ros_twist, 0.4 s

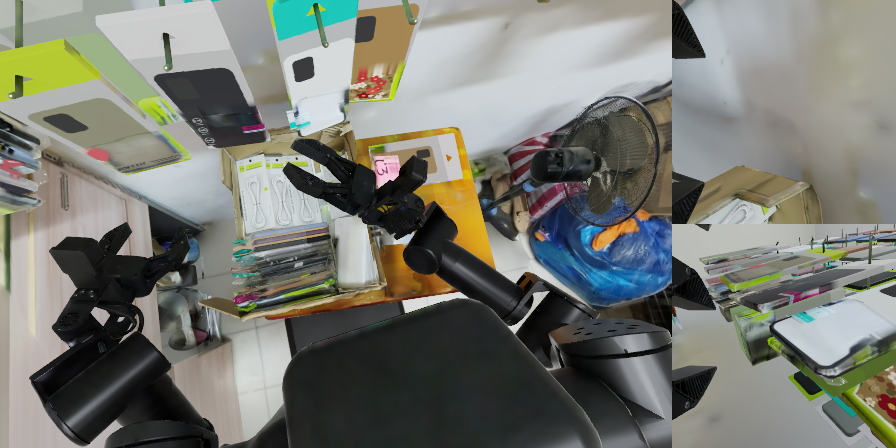R 409 49 289, 48 77 42, 87 -36 -34, 51. L 373 347 179, 79 -18 -59, -25 -97 -3, 103. Camera 164 23 813, 21 -4 -98, -20 -98 0

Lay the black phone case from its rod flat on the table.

right_twist: {linear: {x: 0.002, y: 0.091, z: 0.043}, angular: {x: -0.17, y: -0.35, z: 0.21}}
right_gripper: {position: 0.052}
left_twist: {linear: {x: 0.000, y: 0.000, z: 0.000}, angular: {x: 0.00, y: 0.00, z: 0.00}}
left_gripper: {position: 0.103}
